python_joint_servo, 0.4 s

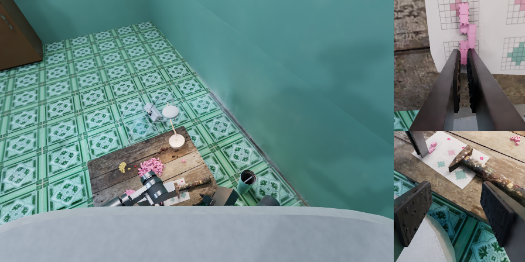R joints 105 -80 -138 -85 29 44 -15, 310 -2 119, 40 58 -71, 83 -56 0, 47. L joints -90 -94 142 -81 3 85 -72, 328 185 20, -1 1 -100, 33 -94 -1, 6. Torso joints 22. Base. Camera 63 3 984, 60 1 -80, 0 -100 -1
right.servo_j([1.838, -1.392, -2.402, -1.481, 0.503, 0.771, -0.266])
right.gripper.move(0.047)
left.servo_j([-1.571, -1.645, 2.482, -1.422, 0.044, 1.492, -1.257])
left.gripper.move(0.006)
torso.move(0.022)
base.move(0.000, 0.000, 0.000)

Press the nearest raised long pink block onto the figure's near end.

left.servo_j([-1.570, -1.641, 2.482, -1.426, 0.042, 1.491, -1.257])
left.gripper.move(0.000)
base.move(0.000, 0.000, -0.001)
